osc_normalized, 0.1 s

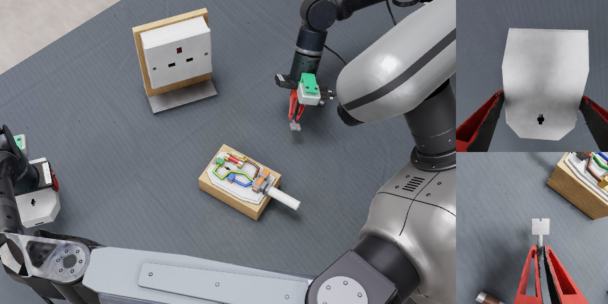R 380 -117 62, -29 51 -81, 65 73 22, 6. L 583 421 115, 13 -6 -99, -44 -90 -1, 87. Camera -28 461 1132, 36 -33 -87, -68 -73 0

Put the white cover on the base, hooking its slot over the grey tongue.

[0.027, 0.101, 0.019, 0.057, 0.122, -0.180, 1.00, 0.000, 0.000, 0.000, 0.000, 0.000, 0.000, 0.06]
